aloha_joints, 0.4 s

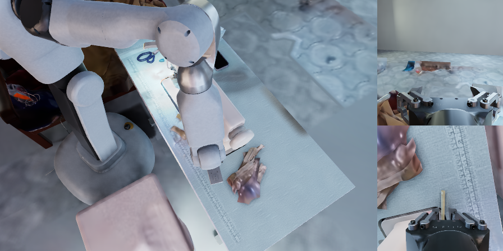R joints -119 -22 -16 88 -127 -29 -3, 132 -632 12, 24 8 -97, -78 61 -14, 20. L joints 86 -78 -33 -116 -11 27 4, 536 218 202, 95 -14 -29, -15 -99 -1, 102. Camera -165 -776 945, 35 31 -89, 65 -76 -1
[1.495, -1.356, -0.584, -2.032, -0.188, 0.464, 0.070, 1.00, -2.074, -0.388, -0.282, 1.538, -2.210, -0.511, -0.055, 0.20]

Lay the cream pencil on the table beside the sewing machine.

[1.495, -1.356, -0.584, -2.032, -0.188, 0.464, 0.070, 1.00, -2.022, -0.362, -0.300, 1.535, -2.231, -0.487, -0.038, 0.09]
